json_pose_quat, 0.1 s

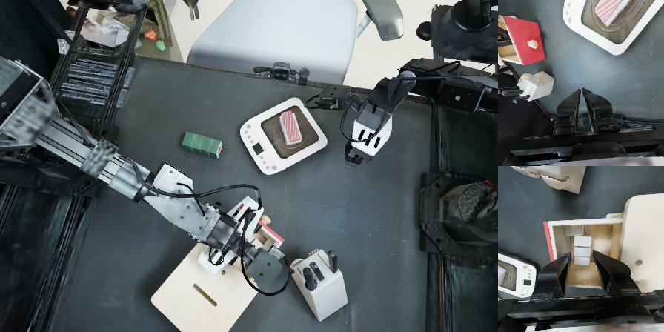R 136 -20 66, 2 29 -96, 86 -50 -13, 42. L -49 172 130, 36 -14 -92, -85 35 -39, 0. Camera 178 -6 745, -29 -4 -96, -16 99 0
{"right": {"position": [0.136, -0.020, 0.066], "rotation": [0.124, -0.861, -0.486, -0.082], "gripper": 0.042}, "left": {"position": [-0.049, 0.172, 0.130], "rotation": [0.114, -0.548, 0.813, -0.163], "gripper": 0.000}}

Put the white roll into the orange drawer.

{"right": {"position": [0.137, -0.020, 0.067], "rotation": [0.120, -0.862, -0.486, -0.082], "gripper": 0.033}, "left": {"rotation": [0.113, -0.547, 0.813, -0.164]}}
